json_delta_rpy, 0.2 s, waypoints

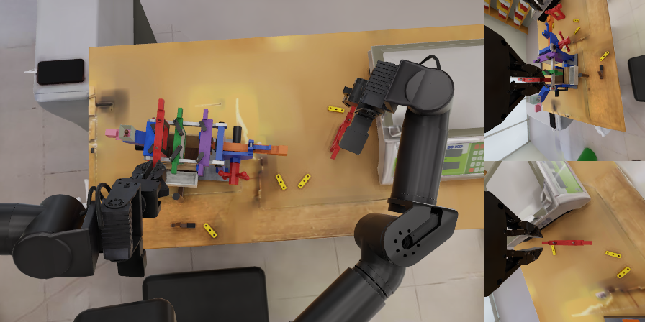R 544 -491 125, 23 -11 -97, 46 89 1, 27. L 387 -13 251, 56 -7 -82, 13 99 0, 10. Camera 206 -187 1113, 21 -1 -98, -6 -100 0

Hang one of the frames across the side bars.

{"right": {"position": {"x": 0.1, "y": 0.0, "z": 0.1}, "rotation": {"roll": 0.1, "pitch": 0.0, "yaw": -0.1}, "grip": 0.27}, "left": {"position": {"x": 0.0, "y": -0.6, "z": -1.9}, "rotation": {"roll": 0.3, "pitch": 0.3, "yaw": -0.1}, "grip": 0.00}}
